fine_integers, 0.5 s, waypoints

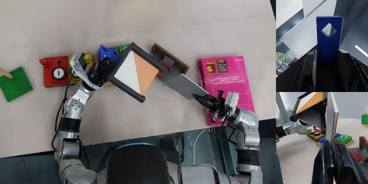R 231 -190 155, 55 83 11, 83 -52 -19, 3. L 349 46 229, 40 -66 64, -76 16 63, 26. Camera 81 0 921, 22 -2 -97, -10 -100 0
23083,-18988,15540,-15438,-6533,-15597,293,34870,4640,22928,9212,-272,10685,2602

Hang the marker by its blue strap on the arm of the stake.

23264,-17554,14373,-14785,-6152,-16060,0,35181,4993,23859,8242,160,10196,1192
